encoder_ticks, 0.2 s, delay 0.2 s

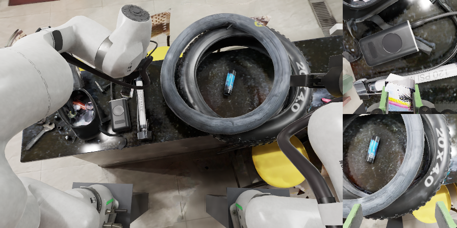R joints -2 -62 -6 -160 -3 126 -5, 350 -353 396, 46 -1 -89, 3 -100 2, 91. L joints -21 -4 -1 -137 11 120 -112, 409 183 185, -14 25 -96, 99 -6 -16, 32. Camera 65 -4 923, 32 3 -95, 3 -100 -2
2020,1341,1976,223,2009,3479,1989,91,1814,2008,2032,490,2178,3411,772,32

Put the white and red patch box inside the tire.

2020,1341,1976,223,2009,3479,1989,91,1775,2087,1989,609,2169,3363,738,0
